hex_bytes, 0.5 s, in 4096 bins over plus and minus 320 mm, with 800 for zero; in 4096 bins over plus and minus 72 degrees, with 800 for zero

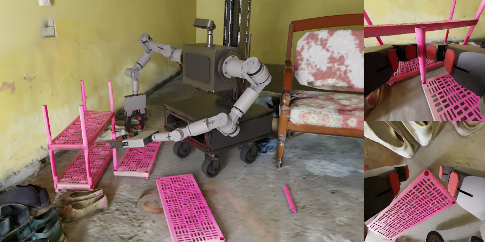R -381 946 2398, -7 100 1, 76 4 65, 106. L -418 795 1812, -87 26 43, 46 8 88, 2. Camera 1042, 0 34 94, 100 0 0

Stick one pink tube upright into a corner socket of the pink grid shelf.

8008008008008008000067F280B807800800800FFF
